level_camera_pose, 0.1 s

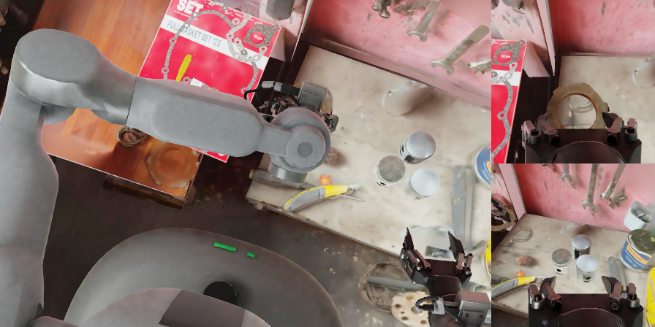R 320 1072 57, 6 72 69, 100 0 -8, 71. L 116 1148 300, 13 91 40, 95 0 -31, 77. Camera 1273, 0 99 17, 100 0 0
R580768264506572569600500492071 L529787325513591540595500469077

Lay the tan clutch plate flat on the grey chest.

R580768264506572569600500491072 L534792331514590540595500468036
